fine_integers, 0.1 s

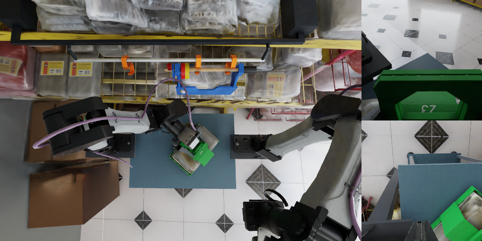R -191 -201 214, -17 10 -98, 0 100 10, 0. L -16 -56 91, -64 -70 -31, -75 65 10, 64. Camera 0 -4 775, 13 2 -99, 1 -100 -2
-19105,-20146,21366,88,-29657,-1471,0,-1582,-5624,9093,8566,-17091,4959,6400

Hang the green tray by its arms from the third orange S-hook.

-19111,-20141,21369,84,-29655,-1470,0,-979,-5776,14113,8716,-16628,6476,2280
